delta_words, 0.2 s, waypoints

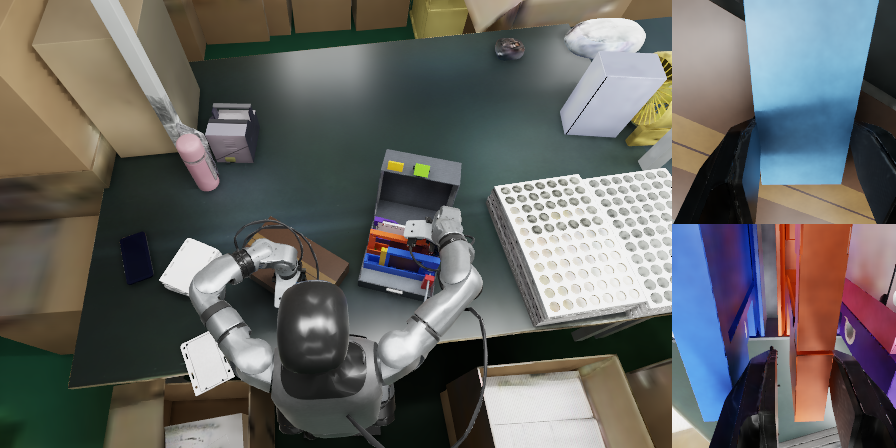R 242 1004 461, 1 100 4, 25 -4 97, 26. L -142 1037 372, 0 100 -3, -100 0 7, 48. Camera 1120, -2 88 47, 100 2 0

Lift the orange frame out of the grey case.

R left 1 down 7 near 1 tipaway 0 close 4 L close 11
